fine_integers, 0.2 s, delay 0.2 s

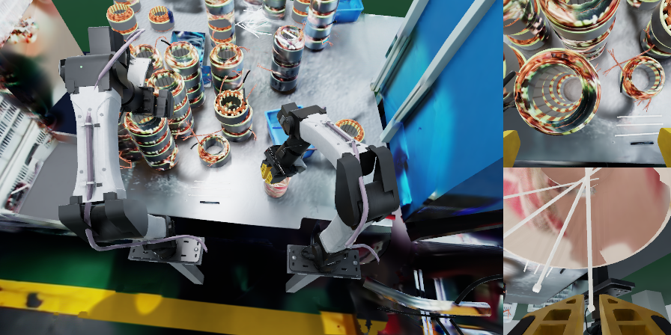R 205 -49 122, -28 44 -85, -85 -52 1, 9. L 278 273 318, 47 1 -88, 1 -100 -1, 94. Camera -177 -14 878, 48 2 -88, 8 -100 2
20525,-4867,12248,-24402,13697,6939,884,27807,27310,31781,-30406,-108,-7585,9400

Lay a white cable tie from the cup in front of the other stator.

20441,-4360,11835,-24608,13627,7168,776,27807,27305,31796,-30405,-110,-7597,9400
